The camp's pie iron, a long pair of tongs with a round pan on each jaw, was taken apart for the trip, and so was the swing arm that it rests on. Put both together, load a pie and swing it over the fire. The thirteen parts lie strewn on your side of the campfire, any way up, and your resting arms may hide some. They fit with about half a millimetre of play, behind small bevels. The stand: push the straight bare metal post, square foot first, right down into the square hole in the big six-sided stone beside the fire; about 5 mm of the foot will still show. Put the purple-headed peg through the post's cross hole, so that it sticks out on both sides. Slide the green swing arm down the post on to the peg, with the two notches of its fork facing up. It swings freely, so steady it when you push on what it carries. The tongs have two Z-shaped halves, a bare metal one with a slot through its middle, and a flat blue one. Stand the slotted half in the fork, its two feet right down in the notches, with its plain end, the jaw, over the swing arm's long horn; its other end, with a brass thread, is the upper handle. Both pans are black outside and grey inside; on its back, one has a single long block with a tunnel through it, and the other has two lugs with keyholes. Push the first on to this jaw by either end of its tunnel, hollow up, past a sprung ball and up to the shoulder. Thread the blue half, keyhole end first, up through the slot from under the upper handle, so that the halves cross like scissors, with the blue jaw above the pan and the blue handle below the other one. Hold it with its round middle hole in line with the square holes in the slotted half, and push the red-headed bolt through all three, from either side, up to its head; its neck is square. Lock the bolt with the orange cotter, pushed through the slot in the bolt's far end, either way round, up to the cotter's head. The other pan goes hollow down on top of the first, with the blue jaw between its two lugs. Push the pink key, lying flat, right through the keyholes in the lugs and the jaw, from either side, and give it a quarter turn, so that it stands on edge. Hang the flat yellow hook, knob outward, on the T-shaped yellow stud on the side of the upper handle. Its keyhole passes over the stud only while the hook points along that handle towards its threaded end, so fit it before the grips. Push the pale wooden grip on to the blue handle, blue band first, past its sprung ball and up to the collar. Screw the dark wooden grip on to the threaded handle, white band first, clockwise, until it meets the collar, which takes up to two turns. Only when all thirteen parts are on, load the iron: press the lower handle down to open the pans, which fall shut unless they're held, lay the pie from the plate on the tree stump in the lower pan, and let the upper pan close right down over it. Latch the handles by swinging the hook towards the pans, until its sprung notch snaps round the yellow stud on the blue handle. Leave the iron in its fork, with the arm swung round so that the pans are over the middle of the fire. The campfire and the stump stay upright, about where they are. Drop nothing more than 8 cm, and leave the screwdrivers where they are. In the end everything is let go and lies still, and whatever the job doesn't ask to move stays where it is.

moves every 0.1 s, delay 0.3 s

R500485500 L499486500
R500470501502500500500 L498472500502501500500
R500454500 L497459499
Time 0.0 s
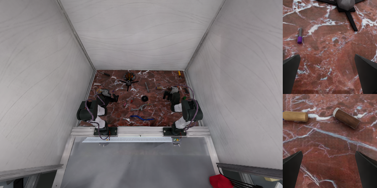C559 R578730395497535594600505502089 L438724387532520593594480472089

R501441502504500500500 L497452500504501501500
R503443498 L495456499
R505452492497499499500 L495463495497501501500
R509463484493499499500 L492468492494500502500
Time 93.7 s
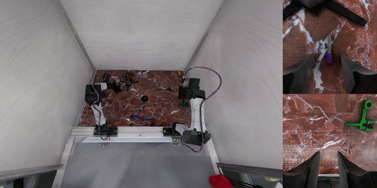C559 R588686362500582557600500500029 L450738414572557540548500412038

L500499500500500500491
L500499500500500500491
hold
hold
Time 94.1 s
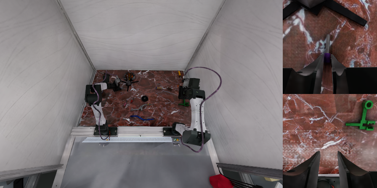C559 R588686362500582557600500500029 L450738414572557540549500413010

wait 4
R489507508502497503500 L500485503501500500491
R479513516504494506500 L499470507503500500491
R477514518505493507500 L499466508503500500491
R469510524509490509500 L502458505503496500491
R465505529512488510500 L504452502505493501491
R464504529512488510500 L505452500505491501491
R461503531513487511500 L507459497505487501491
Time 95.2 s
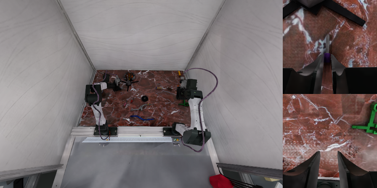C559 R584691364494582557600503505029 L450737414572558539549497413010

R460502533514486512500 L507471498504483500491
R462503531513487511500 L505480500503482500491
R460504532513486511500 L505480504505479499491
R458502534514485512500 L505477508507477499491
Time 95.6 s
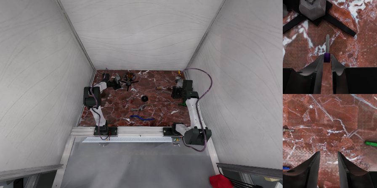C559 R575695370481576562598511517029 L453726412569557545555499416010

R460501531513486511500 L504475508508478499491
R459501532513485512500 L505473510509478499491
R457500532514484512500 L504472511510477499491
R460498530514485512500 L502474511509478499491
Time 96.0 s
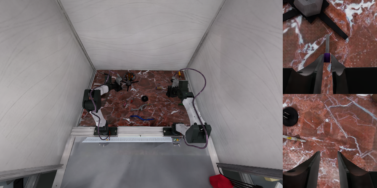C559 R565699377466568565594517531029 L457727408561559553567496426010

R458499529514484512500 L503474509509476498491
R456497530515484513500 L503473510510475498491
R460496527514485511500 L501474509510477498491
R458497527514485512500 L502473509510476498491
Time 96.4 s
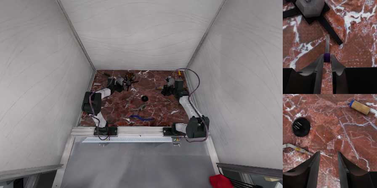C559 R555703384452559565587523544029 L460725407552558563578497438010

R457496527515484512500 L501471509510474497491
R462494523514486511500 L500472509509476498491
R464491522513487510500 L500475505508474498491
R468485521514488510500 L500478502507472499491
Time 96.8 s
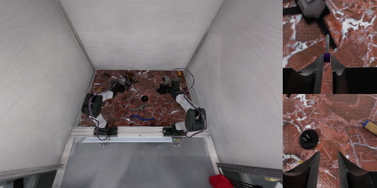C559 R545706392439548563578525557029 L464724406540557571588498452010

R467481524515488510500 L503474508508469498491
R466480526515487510500 L507470515509467497491
R461481529516485511500 L502468526510470497491
R456482531518483512500 L498467538511474496491
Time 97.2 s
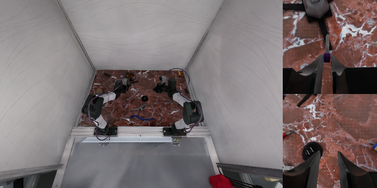C559 R536708397429537559570526567029 L468722404526557578595499469010

R459484527517484512500 L494475537509480497491
R457487525517484512500 L488490529505485500491
R457486525517483513500 L488498522503490502491
R459483524517484512500 L488500519502492502491
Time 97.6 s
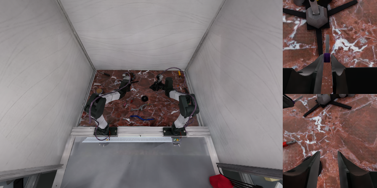C559 R527709405420526553559525577029 L473717408511552585599497488010

R458486523517483512500 L488495517503493502491
R458488522517483512500 L489489516504494501491
R460488520516484511500 L491484515505494500491
R459493519515484511500 L492483514506494500491
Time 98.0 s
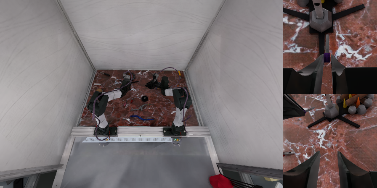C559 R517712412411513544546522586029 L473720411506553584600498494010

R460494517514483511500 L492484514506495500491
R463493517513484511500 L492485513505495500491
R467496513511486510500 L493486513505495500491
R472497508509488508500 L495489510504496500491
